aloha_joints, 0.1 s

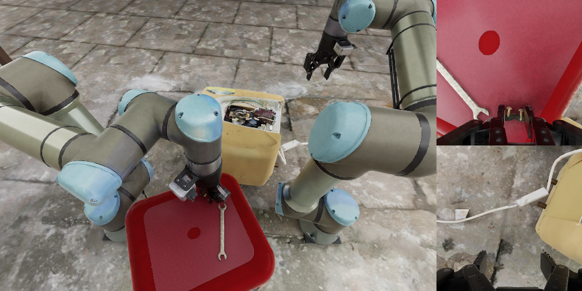R joints 76 -97 86 -79 -90 -23, 451 -377 399, -1 0 -100, -17 99 0, 70. L joints -25 -111 104 -84 -90 -75, -25 36 346, 0 0 -100, 64 77 0, 27. Camera -271 1 888, 61 1 -79, 1 -100 -1
[-0.441, -1.936, 1.811, -1.461, -1.574, -1.306, 0.31, 1.327, -1.698, 1.492, -1.373, -1.576, -0.404, 0.80]

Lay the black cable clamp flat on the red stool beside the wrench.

[-0.441, -1.937, 1.825, -1.474, -1.574, -1.306, 0.00, 1.327, -1.698, 1.492, -1.373, -1.576, -0.404, 0.80]
